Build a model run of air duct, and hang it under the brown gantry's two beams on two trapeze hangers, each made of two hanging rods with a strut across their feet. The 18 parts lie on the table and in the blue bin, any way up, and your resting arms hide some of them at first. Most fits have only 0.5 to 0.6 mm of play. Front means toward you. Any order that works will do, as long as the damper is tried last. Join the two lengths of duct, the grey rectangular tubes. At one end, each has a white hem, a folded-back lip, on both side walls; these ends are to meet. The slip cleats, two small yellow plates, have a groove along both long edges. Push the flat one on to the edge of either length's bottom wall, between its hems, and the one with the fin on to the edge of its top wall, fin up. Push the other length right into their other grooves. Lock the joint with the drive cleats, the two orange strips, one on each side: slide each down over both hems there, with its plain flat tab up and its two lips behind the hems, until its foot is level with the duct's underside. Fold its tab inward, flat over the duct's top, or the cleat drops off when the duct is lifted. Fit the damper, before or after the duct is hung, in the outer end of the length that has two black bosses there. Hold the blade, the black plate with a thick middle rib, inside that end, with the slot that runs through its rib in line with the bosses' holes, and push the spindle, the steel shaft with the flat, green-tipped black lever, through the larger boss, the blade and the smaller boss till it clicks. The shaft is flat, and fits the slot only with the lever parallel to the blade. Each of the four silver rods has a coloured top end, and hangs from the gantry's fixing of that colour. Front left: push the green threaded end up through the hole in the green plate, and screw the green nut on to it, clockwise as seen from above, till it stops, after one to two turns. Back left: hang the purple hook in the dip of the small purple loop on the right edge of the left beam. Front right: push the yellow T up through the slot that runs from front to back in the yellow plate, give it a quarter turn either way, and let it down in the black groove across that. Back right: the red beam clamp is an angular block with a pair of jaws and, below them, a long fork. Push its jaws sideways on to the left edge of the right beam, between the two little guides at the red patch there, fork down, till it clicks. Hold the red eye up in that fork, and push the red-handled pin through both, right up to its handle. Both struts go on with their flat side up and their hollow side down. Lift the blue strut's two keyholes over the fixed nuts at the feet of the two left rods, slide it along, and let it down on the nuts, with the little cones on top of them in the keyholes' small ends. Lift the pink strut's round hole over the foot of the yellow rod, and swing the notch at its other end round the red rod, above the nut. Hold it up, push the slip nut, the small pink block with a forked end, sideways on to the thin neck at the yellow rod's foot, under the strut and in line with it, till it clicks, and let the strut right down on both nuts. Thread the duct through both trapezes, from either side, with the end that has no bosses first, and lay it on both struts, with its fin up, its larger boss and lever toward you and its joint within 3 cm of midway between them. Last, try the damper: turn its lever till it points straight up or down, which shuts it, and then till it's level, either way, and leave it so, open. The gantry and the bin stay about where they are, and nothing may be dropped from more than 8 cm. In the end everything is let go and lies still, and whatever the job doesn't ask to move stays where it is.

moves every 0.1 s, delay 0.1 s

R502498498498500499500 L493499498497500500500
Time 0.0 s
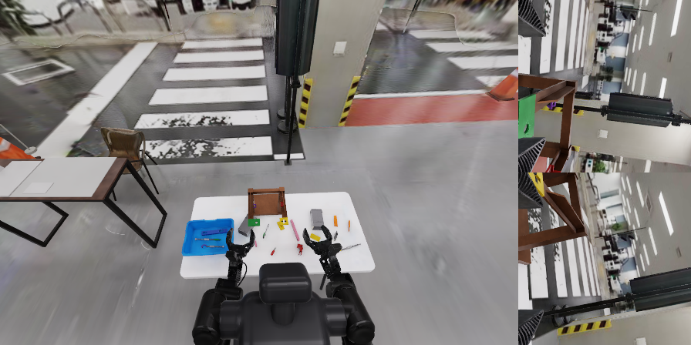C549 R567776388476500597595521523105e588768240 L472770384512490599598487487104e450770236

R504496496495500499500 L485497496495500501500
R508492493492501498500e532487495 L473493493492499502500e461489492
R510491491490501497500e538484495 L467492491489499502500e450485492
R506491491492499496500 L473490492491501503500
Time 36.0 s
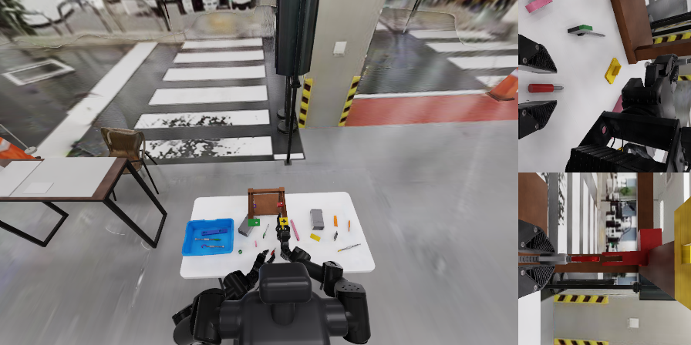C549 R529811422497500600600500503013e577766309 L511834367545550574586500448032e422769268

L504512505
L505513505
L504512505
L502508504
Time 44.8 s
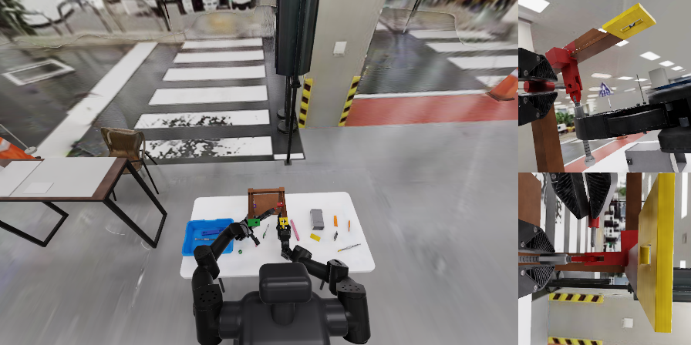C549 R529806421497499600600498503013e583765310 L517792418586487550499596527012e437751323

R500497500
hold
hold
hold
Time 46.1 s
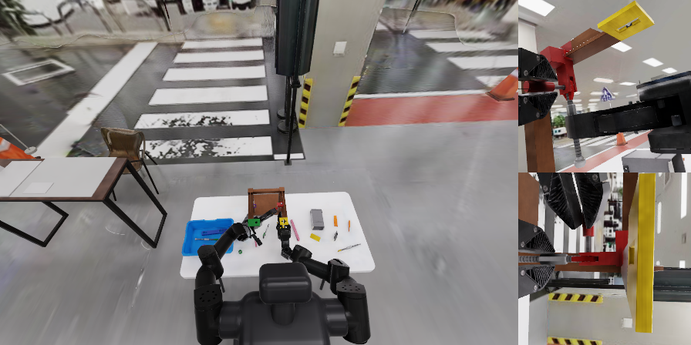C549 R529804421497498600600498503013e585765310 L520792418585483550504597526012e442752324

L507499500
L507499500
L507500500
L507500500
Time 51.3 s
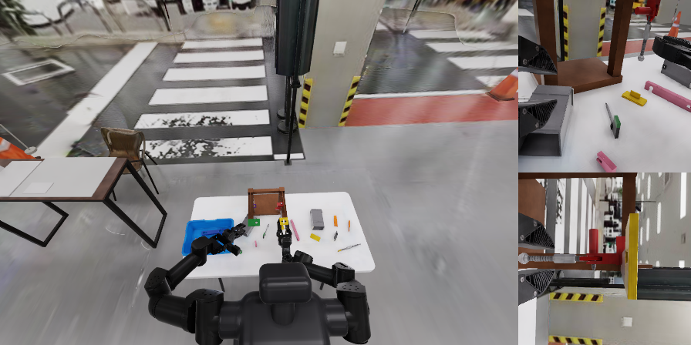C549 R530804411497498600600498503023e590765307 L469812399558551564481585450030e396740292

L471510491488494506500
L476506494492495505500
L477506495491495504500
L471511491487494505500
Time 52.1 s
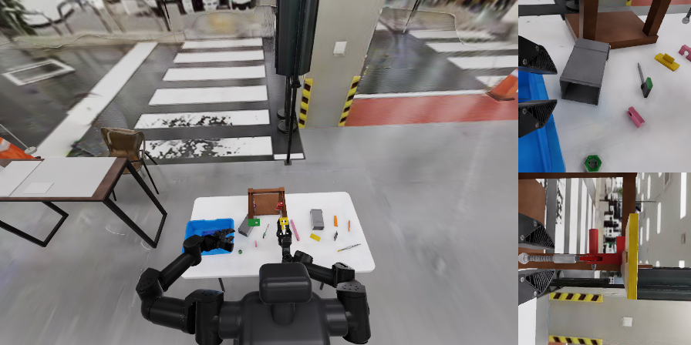C549 R530804411497498600600498503023e590765307 L448821391541577550481560422030e392733290

L474505497492495505500
L468510492488494506500
L473506496491495505500e500501499
L474506496491495505500e501502500
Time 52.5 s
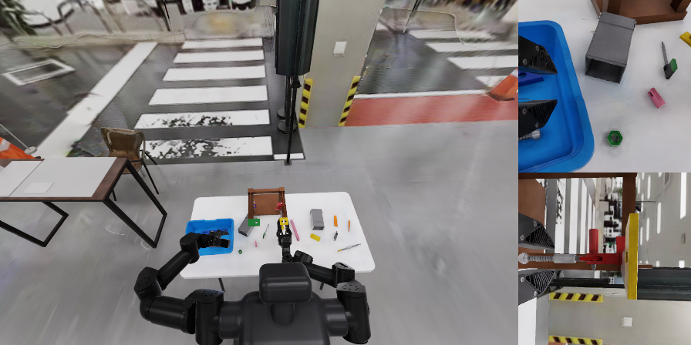C549 R530804411497498600600498503023e590765307 L438824389532585541483548414030e391732290

L470510492488493505500
L475508495492494504500
L476507496492495504500
L474509493489495505500
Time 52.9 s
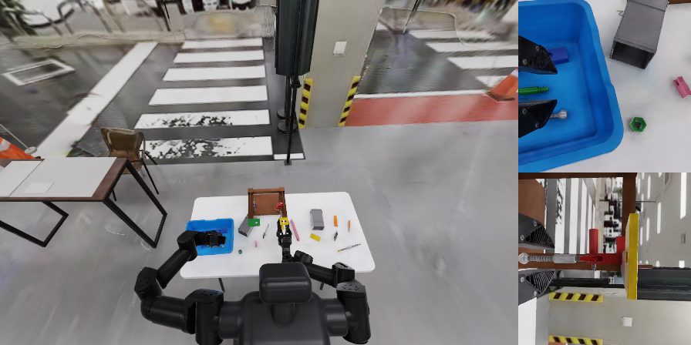C549 R530804411497498600600498503023e590765307 L429828385525592530487534407030e392733291

L475507496491494504500
L480506497493495503500
L482506495493496503500
L484505496494497503500
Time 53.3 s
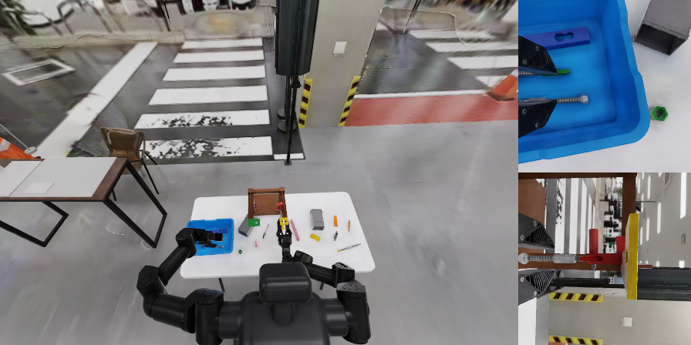C549 R530804411497498600600498503023e590765307 L421831383519596520492521403030e393734293

L487504498495497502500
L489503498496498502500
L491502499498498502500
L492502499498498502500
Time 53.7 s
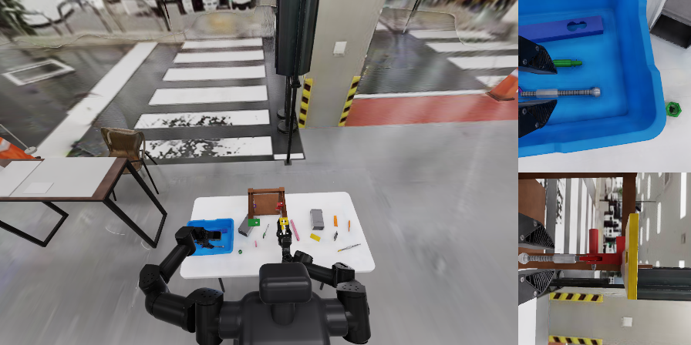C549 R530804411497498600600498503023e590765307 L417832382516598515494516401030e394734295

L492503498497499502500
L491503498497499502500
L491502499498498501500
L494501499
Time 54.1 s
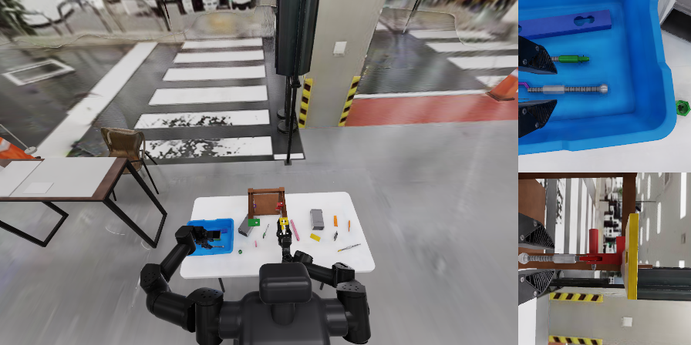C549 R530804411497498600600498503023e590765307 L415833381514598511495512401030e395734296

L497500500
hold
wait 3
L500493498500498500500
L501485496500496500500
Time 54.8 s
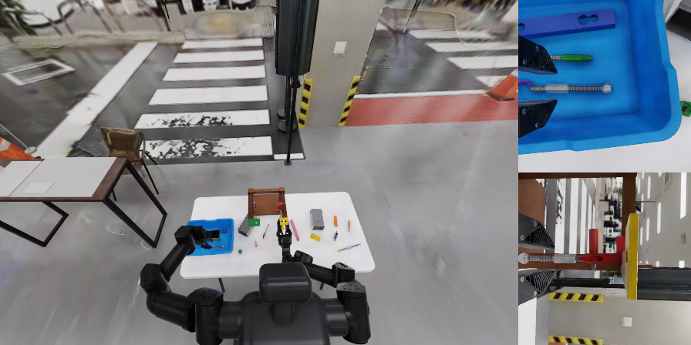C549 R530804411497498600600498503023e590765307 L414832381514598511498512401030e394733295

L504471491500493499500
L507461488500489499500
L509454485500486499500
L512452482500485498500
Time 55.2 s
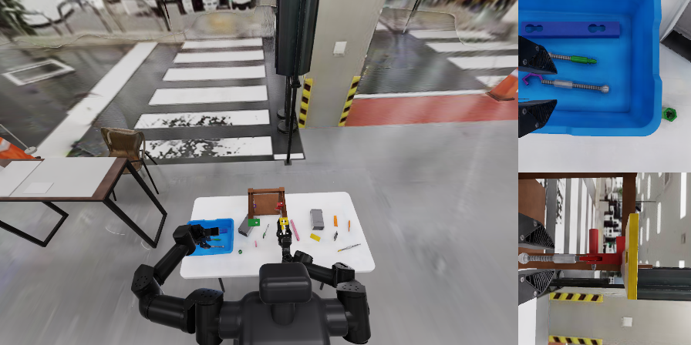C549 R530804411497498600600498503023e590765307 L415818376513598512515510402030e389726290

L511454481501484498500
L511456481501484498500
L511460480501484499500
L510463482501483499500
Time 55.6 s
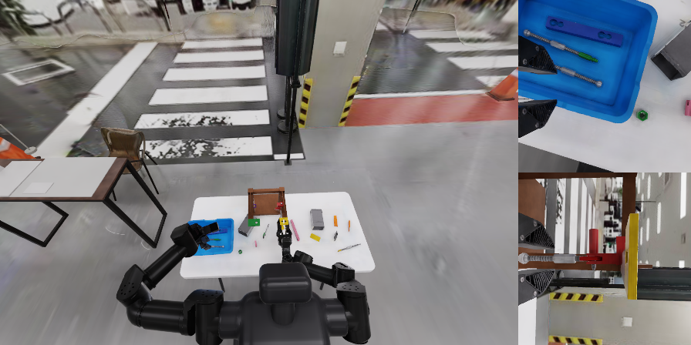C549 R530804411497498600600498503023e590765307 L419801369513598516540510409030e385717285

L511468481501483498500
L509471482501483499500
L508475482501483499500
L509479483501483499500
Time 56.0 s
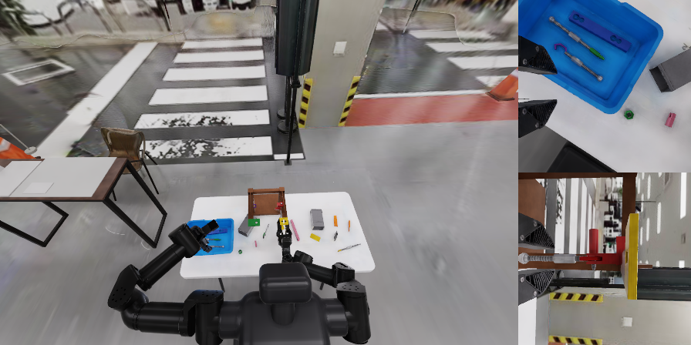C549 R530804411497498600600498503023e590765307 L424790360511598519562508422030e384714283

L507484483501483499500
L508487484501483498500
L506493484501481498500
L505496482501479498500
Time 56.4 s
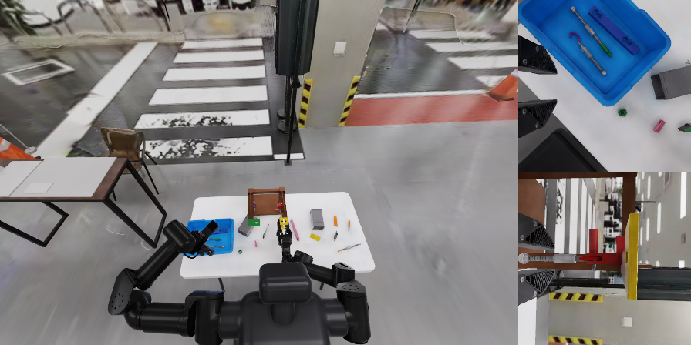C549 R530804411497498600600498503023e590765307 L428786353509597522578507438030e384711281

L505501479500477498500e492444478
L501508477499477500500e496433481
L503516473498481500500
L508519473498483499500
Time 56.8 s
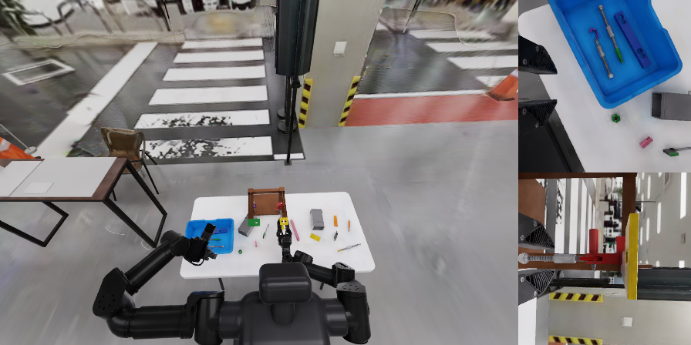C549 R530804411497498600600498503024e590765307 L430786348505596526593505463030e382697276

L508523473498483498500
L508524475499484498500
L505517482499490499500
L505515484498493499500
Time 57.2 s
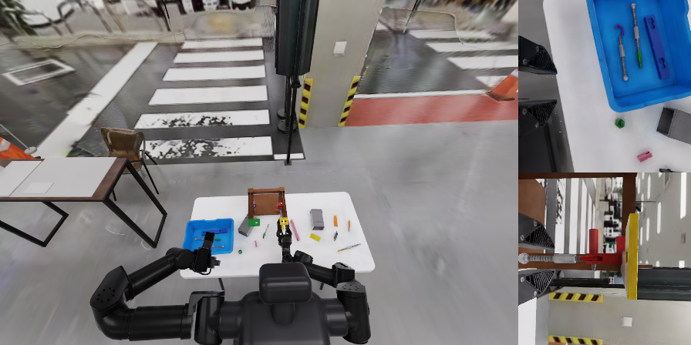C549 R530804411497498600600498503024e590765307 L434795339502597526599502486030e383689273

L503515489499493500500
L505515488499493499500
L505512490499495499500
L503510492499496500500
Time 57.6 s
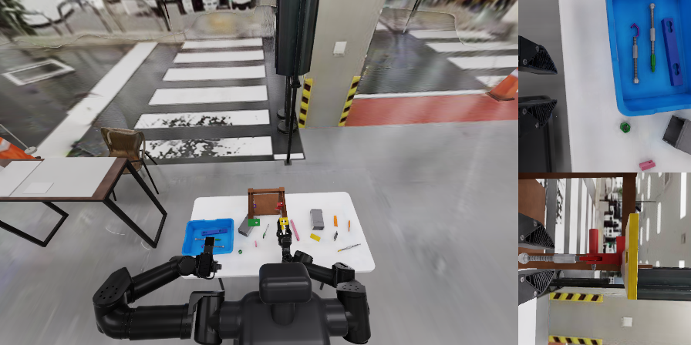C549 R530804411497498600600498503024e590765307 L435800336500597526600501496030e383691273

L502506495
L502505495500499499500
L502506496500498499500
L501508494499497500500
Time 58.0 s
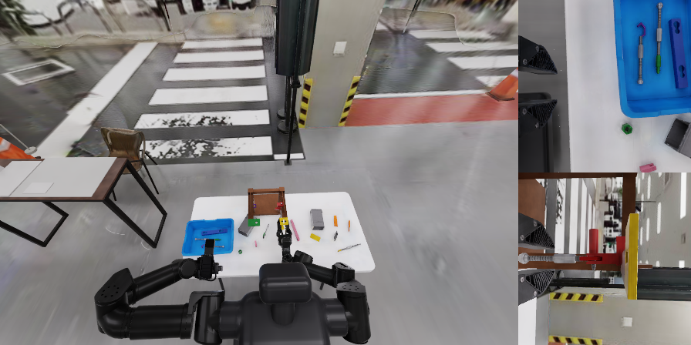C549 R530804411497498600600498503024e590765307 L435802335499597526600501500030e382692273

L502508495
L502506496500499500500
L501503497
L501501497
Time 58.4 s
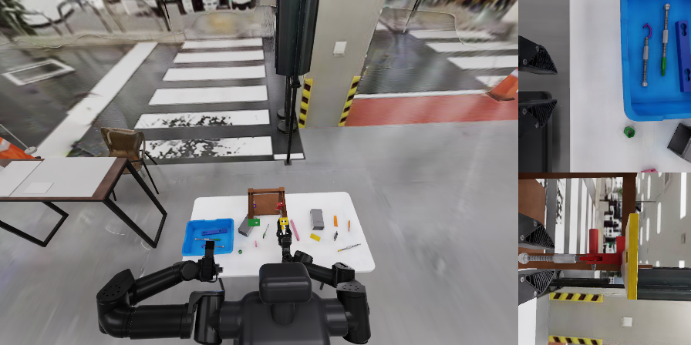C549 R530804411497498600600498503024e590765307 L436804334499597526600501502030e382694274

L501501498
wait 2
L499497502500503500500
L498494506500505500500
L492490515500511501500
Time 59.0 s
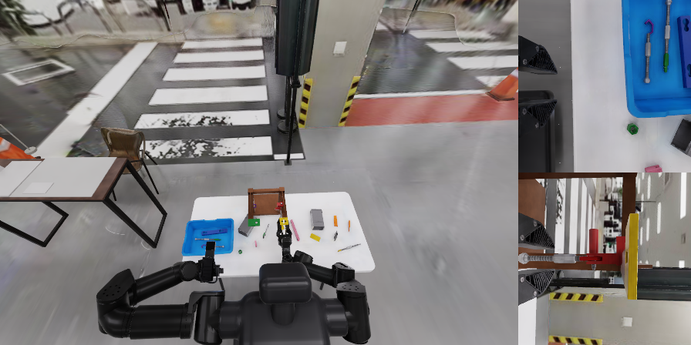C549 R530804411497498600600498503024e590765307 L436804333500597525600500499030e382694274

L490487520500515502500
L488487526501517502500
L490490527500518501500
L489493527500518502500
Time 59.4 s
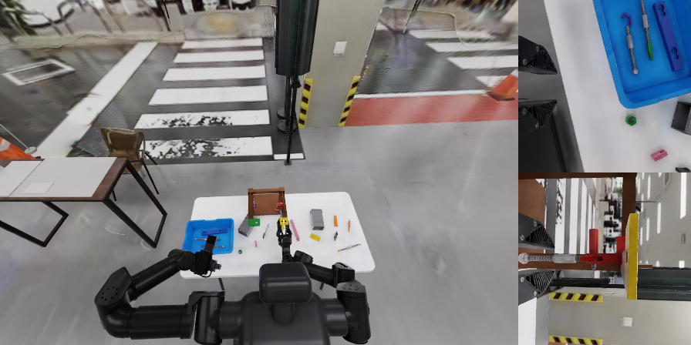C549 R530804411497498600600498503024e590765307 L433800339504597523597502476030e382697275

L489494527501518501500
L490496526500518501500
L489498526500518501500
L492501526500518500500
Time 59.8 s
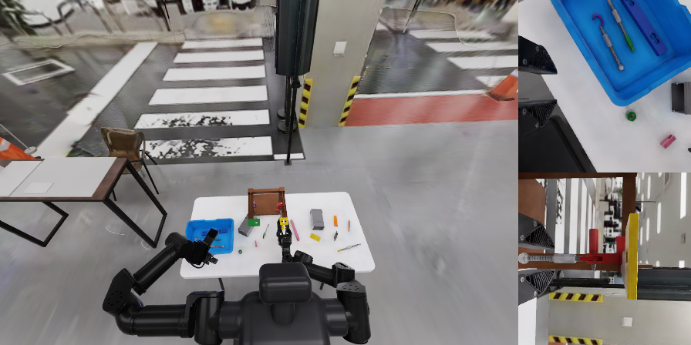C549 R530804411497498600600498503024e590765307 L428800349509598519585503447030e383711280

L491503524500518501500
L494507521499518501500
L495511518499519501500
L495515518499520501500
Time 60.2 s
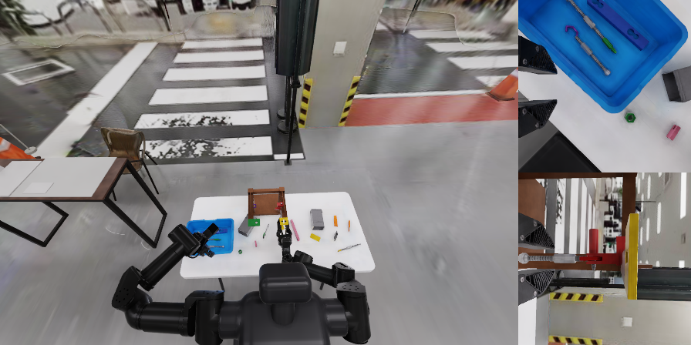C549 R530804411497498600600498503024e590765307 L424801359511598517570505429030e385718284

L491518516498519501500
L490521517498518501500
L490524518498518501500
L489527519498518502500
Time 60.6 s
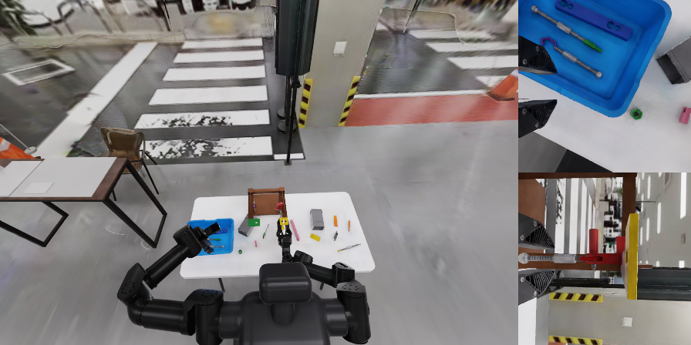C549 R530804411497498600600498503024e590765307 L421810367515598512543504410030e387721288

L488528520498518502500
L489530519498518501500
L488529518499516501500
L490520512499510501500
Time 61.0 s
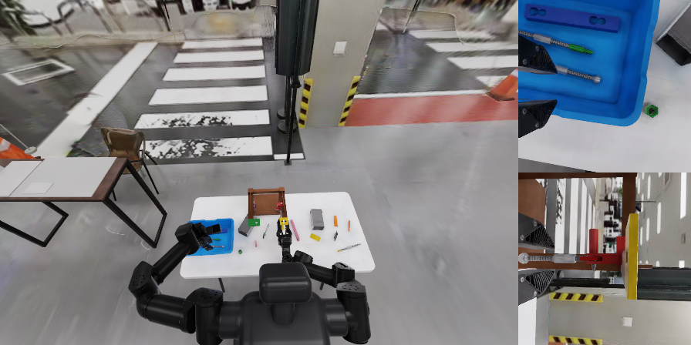C549 R530804411497498600600498503024e590765307 L418821375515599506517503401030e390727293

L492516510499507501500
L493516510500507501500
L494516508500507501500
L494513506499505501500
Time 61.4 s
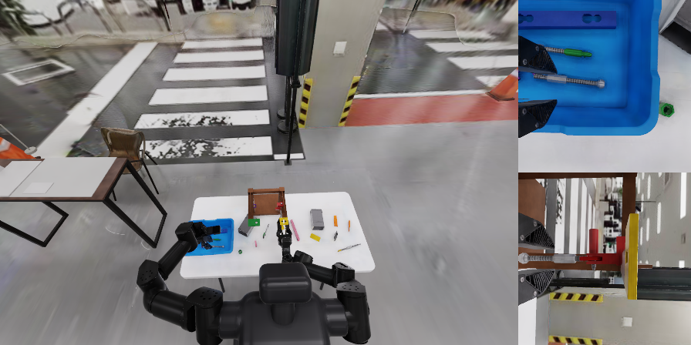C549 R530804411497498600600498503024e590765307 L415827379515599504506503400030e393731297

L496510506499504500500
L497506504
L496505503500502501500
L497506503
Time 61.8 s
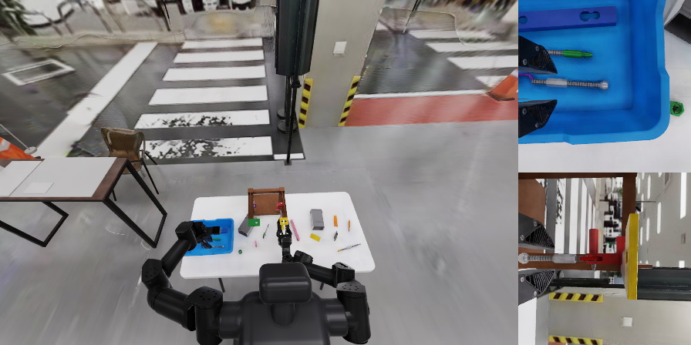C549 R530804411497498600600498503024e590765307 L414830380514599503501502400030e396733300

L498507503500503500500
L497506504
L497506504500502500500
L498504503
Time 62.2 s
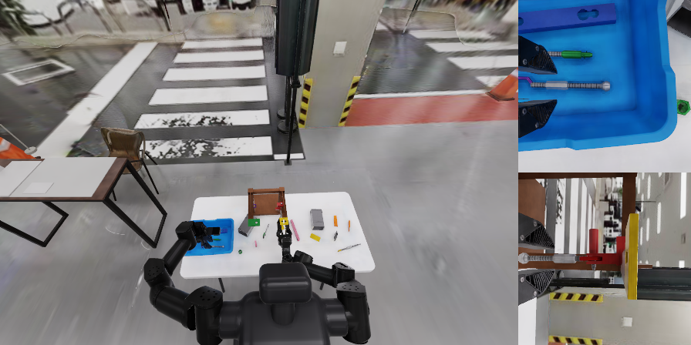C549 R530804411497498600600498503024e590765307 L414833381515599502498502400030e397734301

L498501501
hold
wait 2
L500492499500498501500
L501485497500496500500
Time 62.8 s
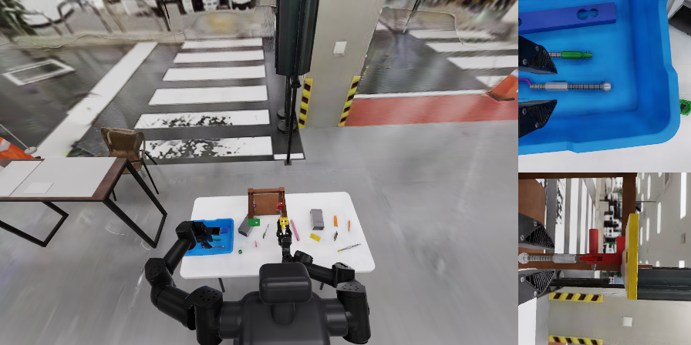C549 R530804411497498600600498503024e590765307 L413833381514599502498502400030e396733301

L505471492501492499500
L506461488501489499500
L510454484501487499500
L513453482501485498500
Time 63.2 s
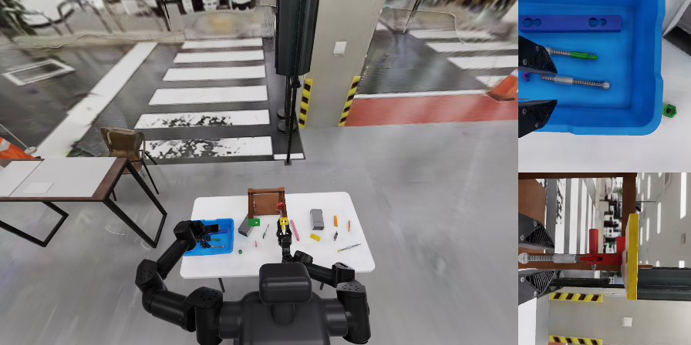C549 R530804411497498600600498503024e590765307 L414821378514599504512503401030e391727296

L513454481502483498500
L512456481502483499500
L512460481501484499500
L512463481501483499500
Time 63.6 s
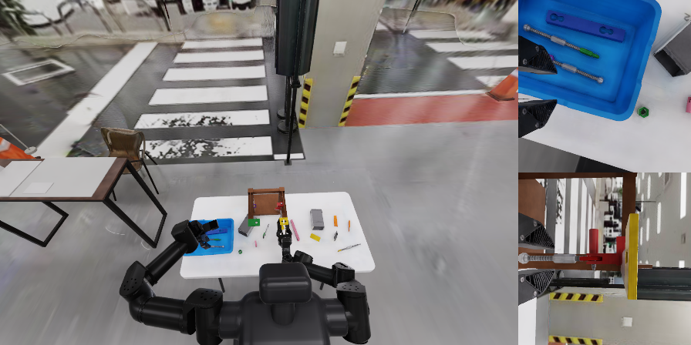C549 R530804411497498600600498503024e590765307 L419803370515599509537503407030e386718288

L510468481501483499500
L510471481502483499500
L509476482502482499500
L509478482502483499500
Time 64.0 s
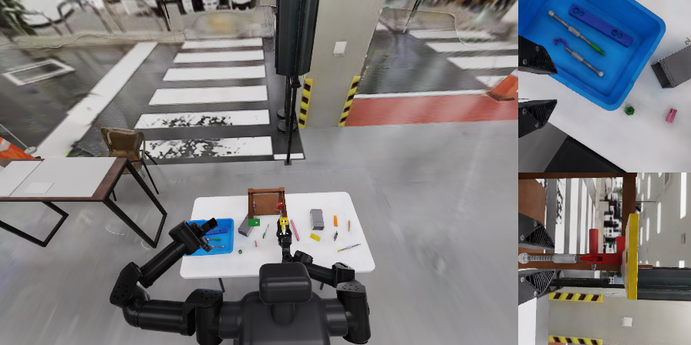C549 R530804411497498600600498503024e590765307 L424790360513598515563503422030e384713285

L508484482501483499500
L507487483501482500500e501507498
L507493484501481499500e498498494
L507496482502479499500
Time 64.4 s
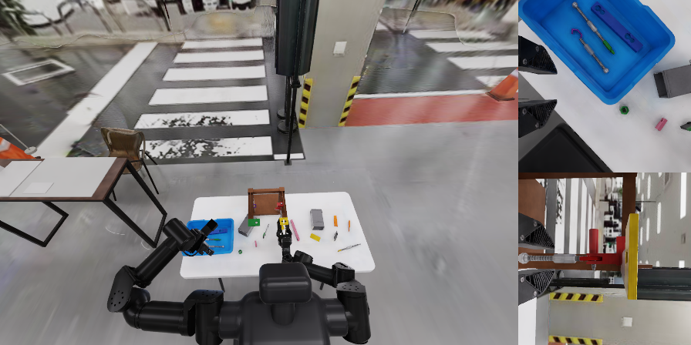C549 R530804411497498600600498503024e590765307 L427786354511598518577504436030e384712283

L506501479501477499500
L504507476500478499500
L505515474499481499500
L508518473499482499500
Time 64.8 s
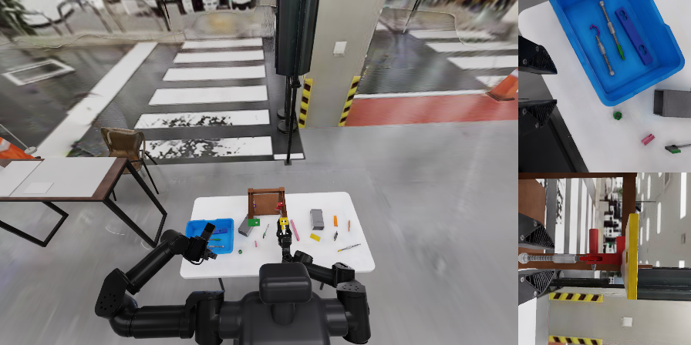C549 R530804411497498600600498503024e590765307 L431786348507597524592503462030e382700276

L509523473499482499500
L509524475499484499500
L507518481498490499500
L505515485498493499500
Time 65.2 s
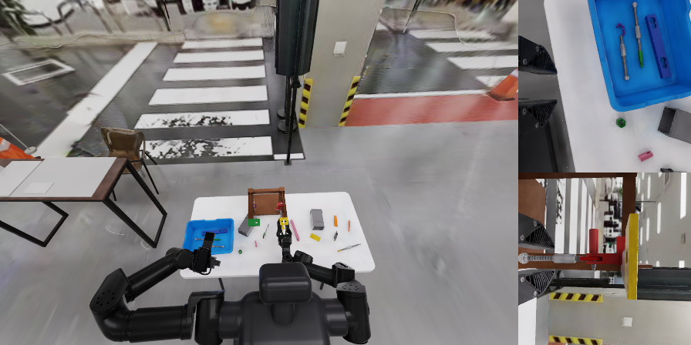C549 R530804411497498600600498503024e590765307 L434795338502597525599502486030e382692272

L504515490500493499500
L504515489500493500500
L503512490499494500500
L504510492499496499500
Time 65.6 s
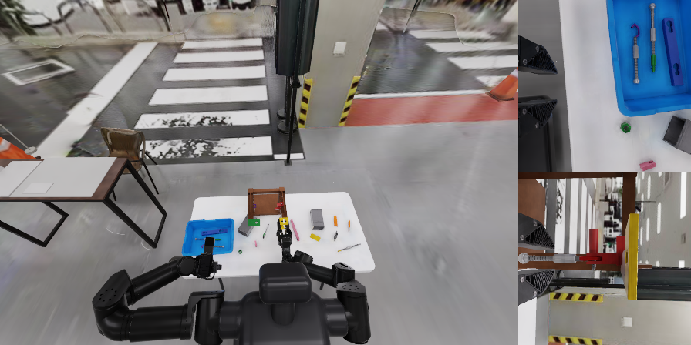C549 R530804411497498600600498503024e590765307 L435800336500597526600501496030e382692272

L502506495
L502505496500499500500
L502506497500498500500
L503508495500497499500
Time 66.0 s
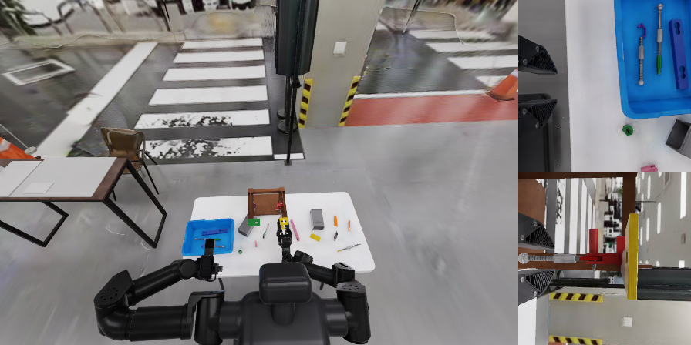C549 R530804411497498600600498503024e590765307 L435802334499597526600501499030e382694272

L503507496
L503506495499498500500
L502503497
L502502498
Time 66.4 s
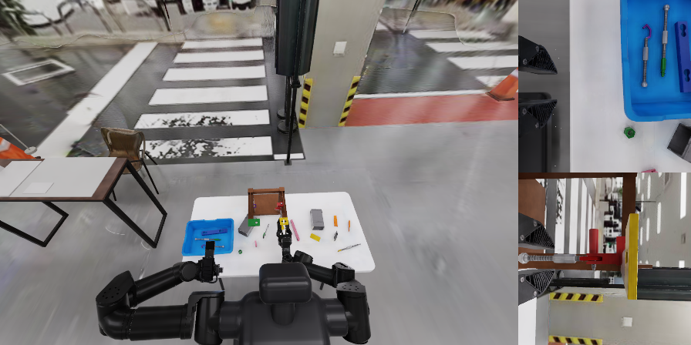C549 R530804411497498600600498503024e590765307 L436804333498597526600501502030e382695272

L502501499
hold
hold
hold
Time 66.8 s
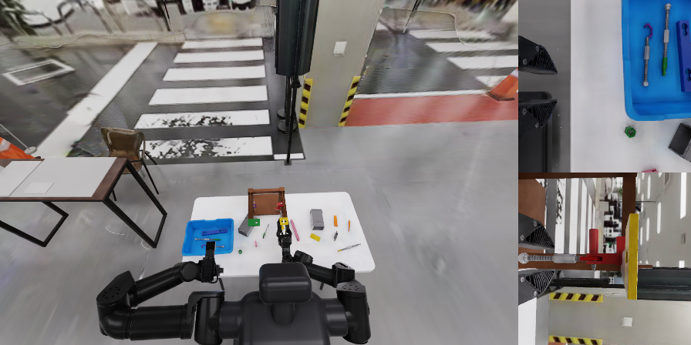C549 R530804411497498600600498503024e590765307 L436805333498597526600501502030e382696273

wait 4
L498497503500503500500
L497495506500505500500
L493490514500510500500
L491488518499514501500
L489488524500515501500
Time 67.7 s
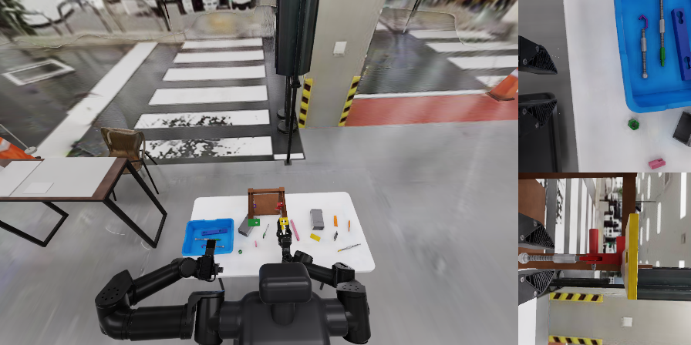C549 R530804411497498600600498503024e590765307 L435802336502597523599501488030e382697273

L490489525500517500500
L488492525500517501500
L489493526500517501500
L490496525500517501500
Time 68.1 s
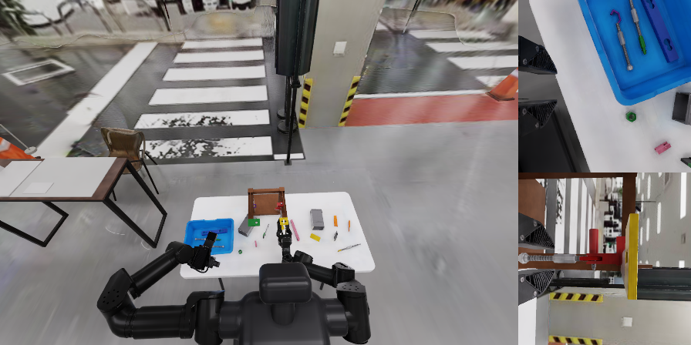C549 R530804411497498600600498503024e590765307 L431800344508598520593500462030e382704277

L490497525500517500500
L491500524499517500500
L491501524499517501500
L493503522500517500500
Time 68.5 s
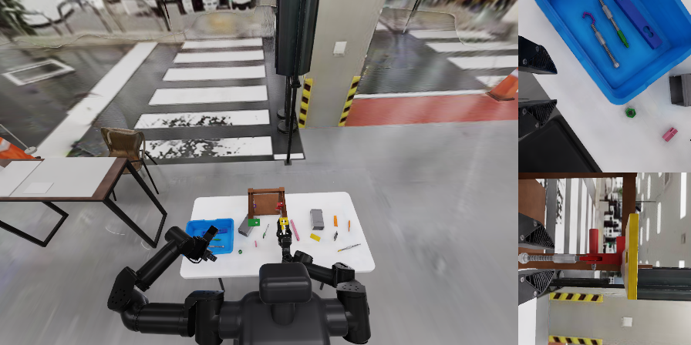C549 R530804411497498600600498503024e590765307 L427800353511598516580500440030e384714283

L493506519499518500500
L494511516498518501500
L495513517498518501500
L493516517498518500500
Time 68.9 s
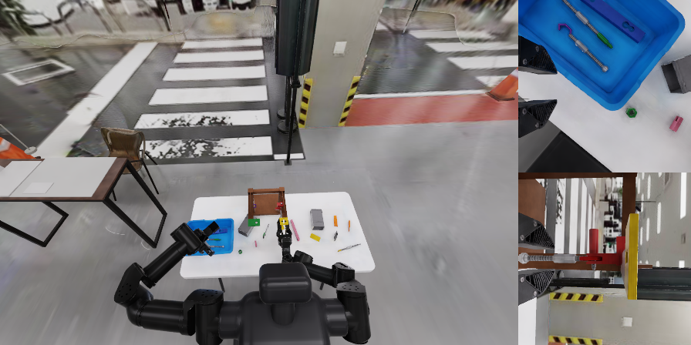C549 R530804411497498600600498503024e590765307 L424803360514598512564500423030e385718286

L490519518498518500500
L489522518498517501500
L489523518498517501500
L489525518498517501500
